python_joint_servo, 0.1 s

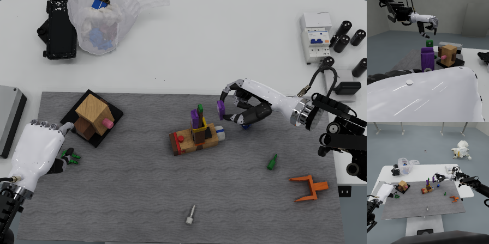R joints 61 -34 12 60 -50 21 18, 471 -75 222, -26 96 -13, 96 26 -1, 21, tips -56 115 184, -63 163 203, -63 120 151, -83 124 141, -103 129 132. L joints -6 52 -45 -105 126 24 20, 400 254 197, 40 -49 -77, 82 -18 54, 33, tips 36 111 188, 38 181 198, 43 127 147, 64 131 139, 85 135 132. Camera 150 3 977, 36 1 -93, 2 -100 0
right.servo_j([1.057, -0.594, 0.205, 1.039, -0.873, 0.358, 0.307])
right.gripper.move(0.021)
right.move_thumb(-0.056, 0.115, 0.184)
right.move_index(-0.063, 0.163, 0.203)
right.move_middle(-0.063, 0.120, 0.151)
right.move_ring(-0.083, 0.124, 0.141)
right.move_little(-0.103, 0.129, 0.132)
left.servo_j([-0.100, 0.900, -0.777, -1.832, 2.204, 0.418, 0.353])
left.gripper.move(0.033)
left.move_thumb(0.036, 0.111, 0.188)
left.move_index(0.038, 0.181, 0.198)
left.move_middle(0.043, 0.127, 0.147)
left.move_ring(0.064, 0.131, 0.139)
left.move_little(0.085, 0.135, 0.132)

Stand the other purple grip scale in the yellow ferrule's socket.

right.servo_j([1.030, -0.545, 0.223, 1.002, -0.838, 0.357, 0.345])
right.gripper.move(0.000)
left.gripper.move(0.038)
left.move_thumb(0.036, 0.112, 0.188)
left.move_index(0.038, 0.180, 0.198)
